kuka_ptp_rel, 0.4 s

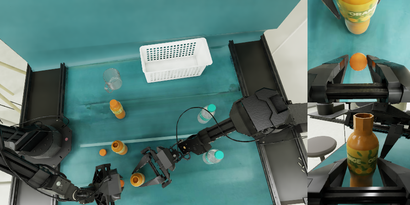R joints 13 36 21 -18 -54 10, -180 92 89, -46 88 -8, 89 46 0, 42. L joints -46 5 46 60 30 -104, -191 166 44, 4 -55 -83, -99 -10 3, 27. Camera -164 21 844, 34 -2 -94, -11 -99 -2

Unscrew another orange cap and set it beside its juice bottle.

R: GRIP(0.0)
L: PTP_REL {A1 0.07, A2 2.03, A3 0.50, A4 4.01, A5 -1.34, A6 -3.75}
L: GRIP(0.0)
